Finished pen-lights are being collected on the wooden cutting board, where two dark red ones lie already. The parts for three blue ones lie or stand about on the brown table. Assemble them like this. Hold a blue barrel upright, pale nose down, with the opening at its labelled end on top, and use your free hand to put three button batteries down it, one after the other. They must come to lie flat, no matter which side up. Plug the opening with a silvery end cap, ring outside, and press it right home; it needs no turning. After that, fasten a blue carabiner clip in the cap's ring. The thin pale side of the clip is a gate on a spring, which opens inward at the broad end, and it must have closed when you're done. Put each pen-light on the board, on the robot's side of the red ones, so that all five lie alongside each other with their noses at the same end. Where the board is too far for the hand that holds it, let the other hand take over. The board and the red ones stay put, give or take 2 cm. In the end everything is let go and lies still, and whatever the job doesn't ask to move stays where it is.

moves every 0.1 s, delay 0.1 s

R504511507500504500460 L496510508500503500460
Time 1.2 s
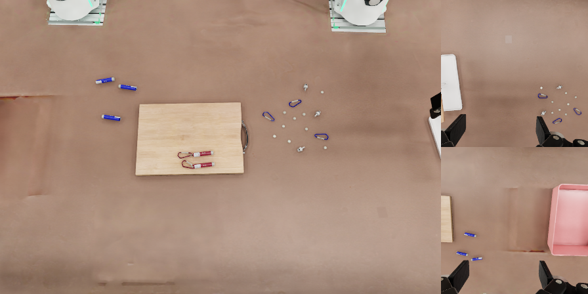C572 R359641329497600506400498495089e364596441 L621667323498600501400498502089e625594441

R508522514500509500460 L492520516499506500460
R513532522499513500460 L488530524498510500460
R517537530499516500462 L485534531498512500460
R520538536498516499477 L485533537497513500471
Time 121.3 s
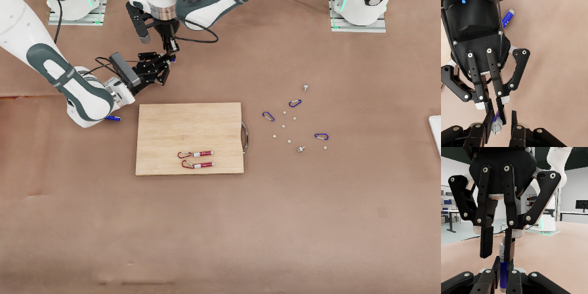C572 R461735407578498562562500422013e367629402 L458732407490599497462499592027e576624423

R495502502 L508497500
R497501503 L507496501
R500501504 L504496502
R501501503 L501495502
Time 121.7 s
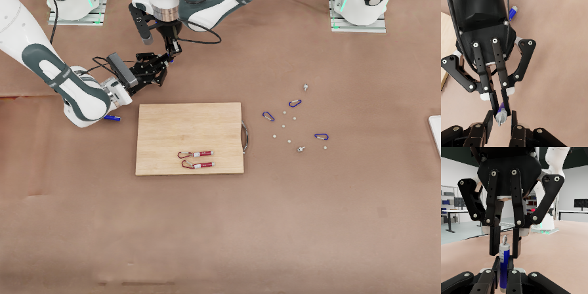C572 R460735407579498561561501421013e365629402 L460732407490599496461500592027e577623423

R501502502 L499496501
R501502501 L498497501
R500502500
R500503500 L499487500
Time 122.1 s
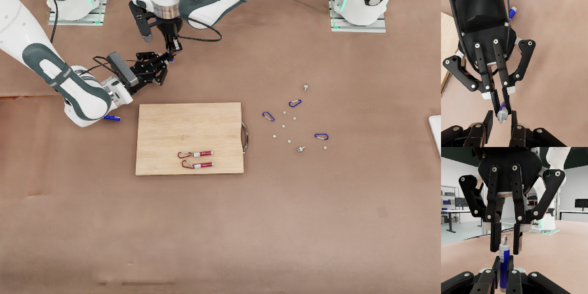C572 R460735407579498562562501421013e365629402 L460731407490599496462500592027e577622423

R500504500 L499475500
R500504500 L501469498
R501503500e490505497 L504467497
R501503500e487506497 L512476491
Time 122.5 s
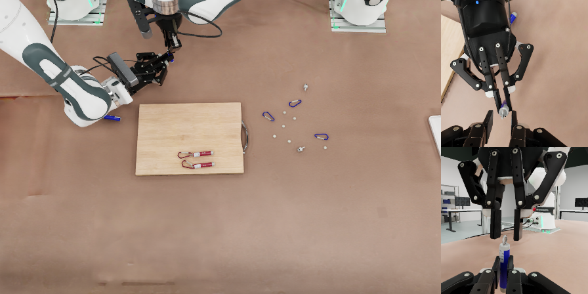C572 R460736407579499562562501421013e365629402 L460726407489599495461501592027e579620424

L521487485
L530499479503507498500
R499500498 L538507476503514498500
Re482507497 L537509476503517498500
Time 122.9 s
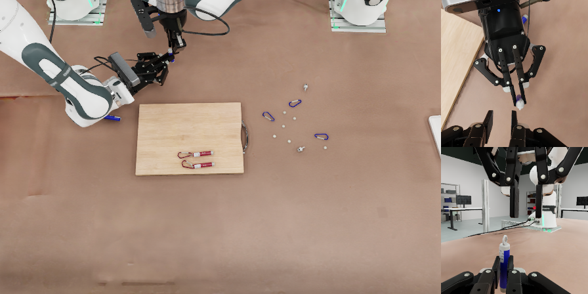C572 R460736408578500562562501422013e363630401 L466721401491599494462502593027e583617424

Re481508497 L538510479503519499500
L538510482503520499500
L535509486503519500500
L536509486503520500500
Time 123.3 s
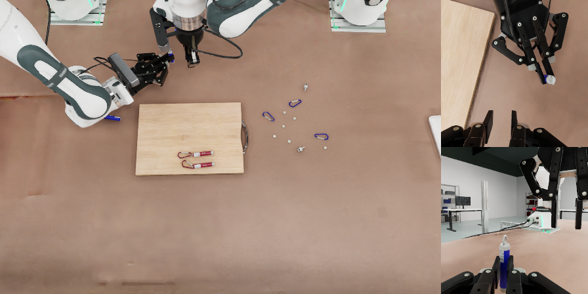C572 R460736407579499562562500421013e359632400 L478725392493600496478502598027e590614420

R500501502e487504499 L537509486503520500500
R501500502e484505499 L536508486502520500500
L537509486502520500500
L537509485502520500500
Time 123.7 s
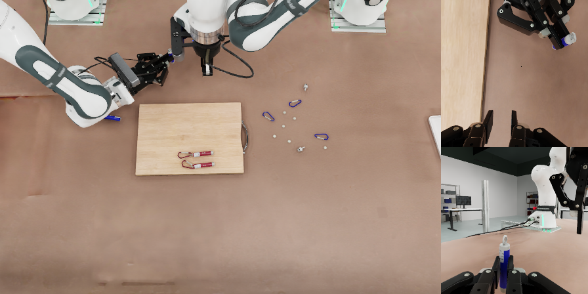C572 R461737408578500562562501422013e356633400 L489729387494600499496501600027e597612418

R498501500 L535508486502520500500
R498502501e484508499 L535508484501520501500
R500501502e483509499 L536508483501520501500
L534507483500520501500
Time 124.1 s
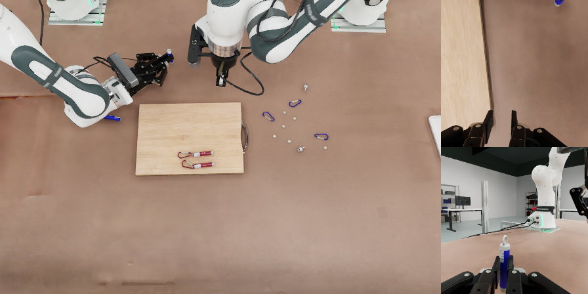C572 R460737408578500562562501422013e353634400 L502734381496600501514500599027e603611417

R501499499 L535507482500520500500
L535507481499521500500
Re486508499 L533507480498520500500
Re484509500 L534508479498521501500
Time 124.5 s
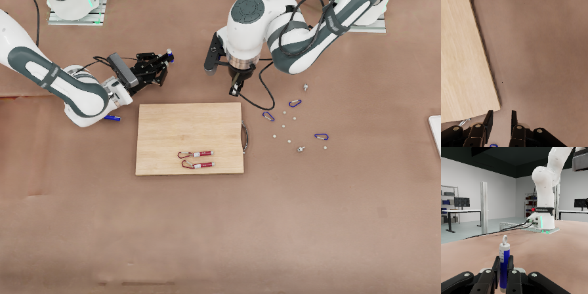C572 R460736407579499562562501421013e349636399 L514738376498600503531498595027e609610416

L535508478498521501500
R500498499 L534507479498521501500
L534507478498521500500
R499501501e486508500 L535507478498522500500
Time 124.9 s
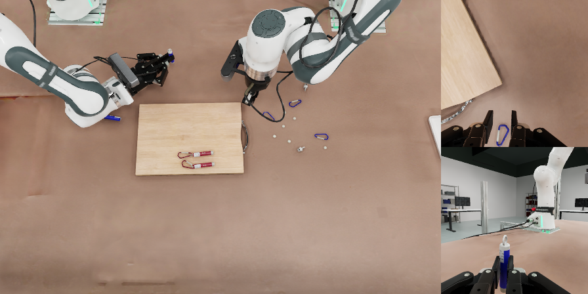C572 R460736407579499562562501421013e345639399 L526742370499600503547498588027e615609415

R500501502e485509501 L532507478498521500500
L528510480498519501500
L523512482498517501500
L517513484498515501500
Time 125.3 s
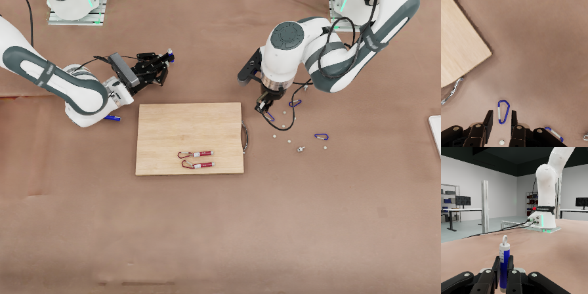C572 R460736407579499562562500421013e342640399 L537745365501600502562498579027e620609414

Re488508501 L512513486498513501500
Re487509501 L507511488499511502500
L501512490499508502500
L497512492500506503500
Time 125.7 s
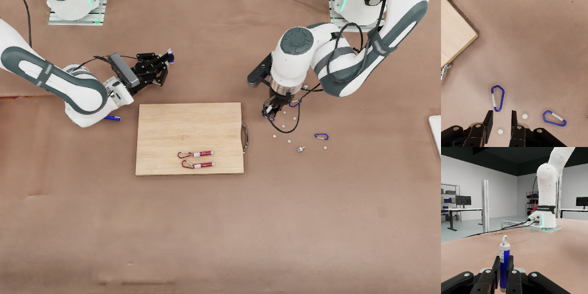C572 R460737408578500562562501422013e340642399 L543748362502600500569498572027e622609413

L494514493500505503500
Re489508501 L492515494501504503500
Re489508501 L491514494501504503500
L489514494501503503500
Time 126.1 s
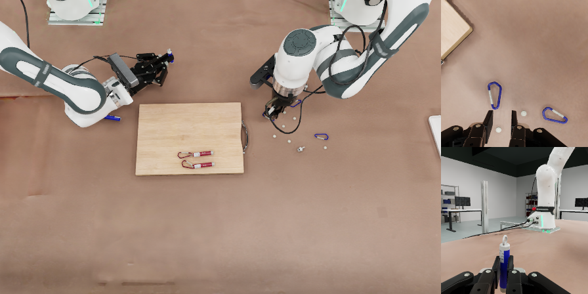C572 R460737407578499562562501422013e338644399 L545750362502600500570499571027e622610413

L489515494501503503500
L488513494501503502500
Re495503501 L488511493500503502500
Re496502501 L488509493500503502500
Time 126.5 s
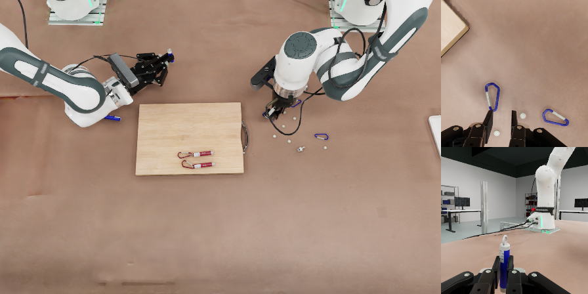C572 R460736407579499562562501421013e335646400 L545752362502600500571498571027e622611412

L488507492500503502500
L488506492500502503500
L488506492500502503500
L489506492
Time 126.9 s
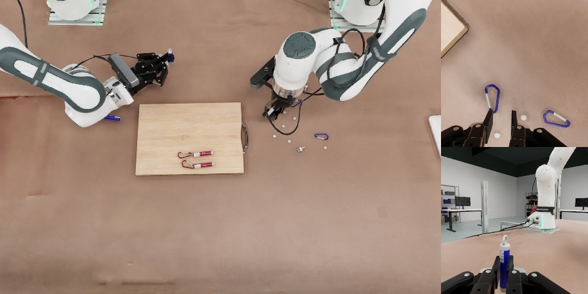C572 R460736407579499562562501421013e335646400 L545753362501600500571499570027e622611411

L492505493
L494504495
L497502497
hold
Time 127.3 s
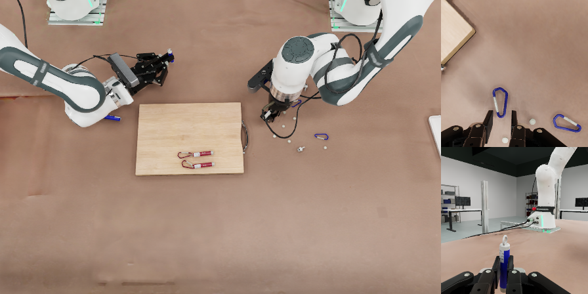C572 R460737407579499562562501421013e335646400 L542755361499600500572500569027e621613409

L501498500
L502497501
L502497501
L502497501
L502497501
L502497501
L502497501
L502497501
L502497501
L502497501
L502497501
L502497501
L502498502
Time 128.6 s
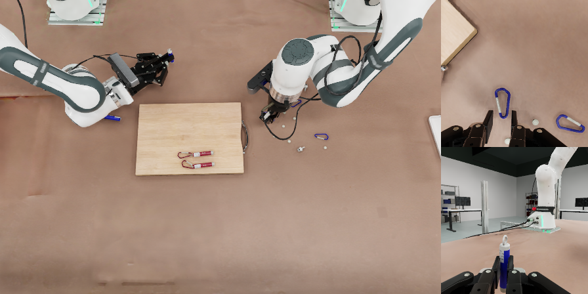C572 R460737407579499562562501421013e335647400 L542755360499600500572501569027e622614409

L502499502
L503500503
L502500503
L502500502
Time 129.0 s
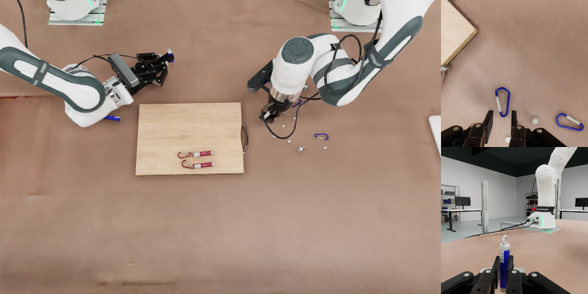C572 R460737407579499562562501421013e335647400 L542754360499600500573501569027e621614409

hold
hold
hold
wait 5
L498503502
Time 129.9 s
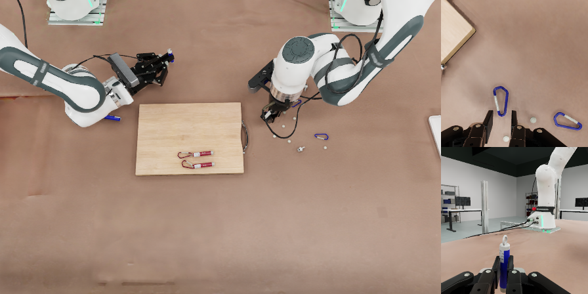C572 R460737407579499562562501421013e335647400 L542754360500600500573500569027e622613409

L498506502
L498507502
L498509501
L497509499
L497510498
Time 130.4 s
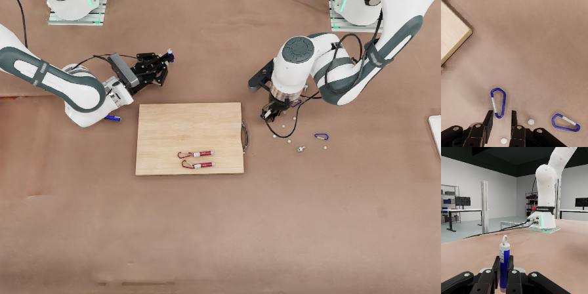C572 R460737407579499562562501421013e335647400 L543755361500600500573500569027e622613409

L497510498
L496511497
L496512497
L495513497
L495513497
L494514497
